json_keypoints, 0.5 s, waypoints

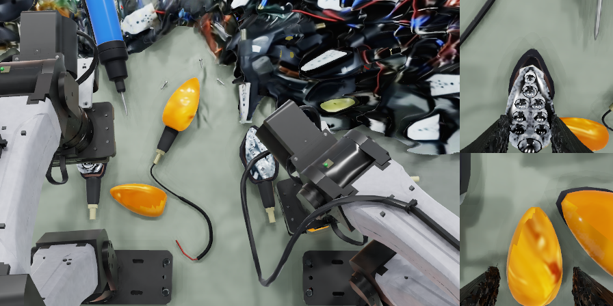R 94 -104 19, -1 0 -100, 27 -96 0, 55. L 163 195 61, -1 0 -100, 9 -100 0, 32. Camera -10 2 882, 20 1 -98, 0 -100 -1
{"right": {"points": [94.5, -103.3, 139.2, 83.5, -67.6, 19.2, 103.9, -139.7, 19.2]}, "left": {"points": [163.8, 195.6, 181.4, 165.4, 169.5, 61.4, 160.8, 221.1, 61.3]}}

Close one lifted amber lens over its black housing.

{"right": {"points": [94.1, -103.0, 138.7, 82.9, -66.8, 18.7, 103.7, -139.7, 18.7]}, "left": {"points": [164.7, 195.1, 177.0, 165.9, 174.2, 57.0, 162.9, 215.6, 57.0]}}
